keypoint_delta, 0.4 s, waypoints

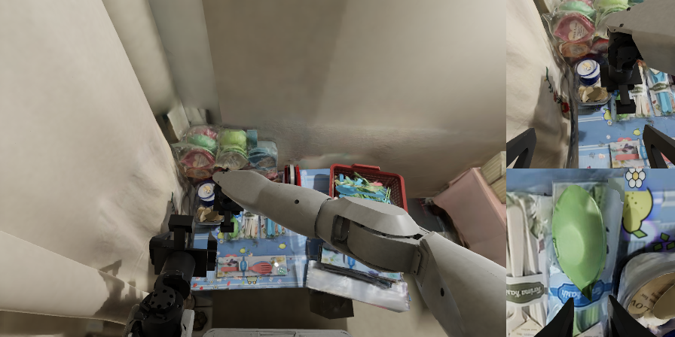R -95 843 381, 0 100 0, -100 0 1, 27. L -156 560 197, -4 58 82, 99 12 -3, 88. Base. Camera 889, -2 83 56, 100 2 0

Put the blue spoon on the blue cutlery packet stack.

R512409503502499496493499504 L500500500
